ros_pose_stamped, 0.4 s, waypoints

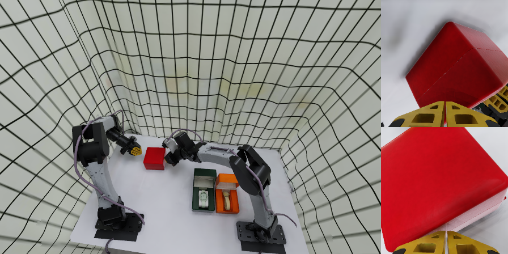R 296 145 70, 13 73 -67, 87 -41 -28, 0. L 318 299 74, -16 -75 -64, 62 -58 52, 0. Camera -110 7 793, 66 3 -75, 6 -100 2
right_pose: {position: {x: 0.2960, y: 0.1453, z: 0.0704}, orientation: {x: -0.801, y: -0.441, z: -0.252, w: 0.315}}
right_gripper: {position: 0.0000}
left_pose: {position: {x: 0.3183, y: 0.2990, z: 0.0738}, orientation: {x: 0.865, y: 0.270, z: -0.210, w: 0.368}}
left_gripper: {position: 0.0000}

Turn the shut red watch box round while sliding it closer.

right_pose: {position: {x: 0.2973, y: 0.1412, z: 0.0576}, orientation: {x: -0.808, y: -0.439, z: -0.252, w: 0.300}}
left_pose: {position: {x: 0.3130, y: 0.2841, z: 0.0582}, orientation: {x: 0.857, y: 0.278, z: -0.229, w: 0.369}}
